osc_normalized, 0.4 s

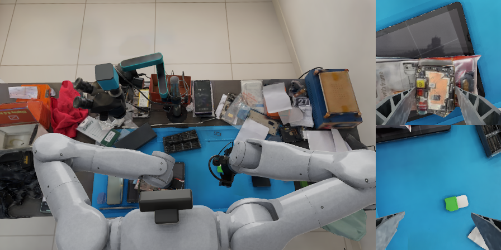R 224 -189 93, 5 21 -98, 97 -26 0, 81. L 188 35 57, -1 0 -100, -39 -92 0, 50. Camera -10 -39 1192, 37 -2 -93, -6 -100 0

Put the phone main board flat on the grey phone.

[0.000, 0.000, 0.000, 0.000, 0.000, 0.000, -0.99, 0.008, 0.008, 0.039, 0.002, -0.006, -0.004, 0.77]
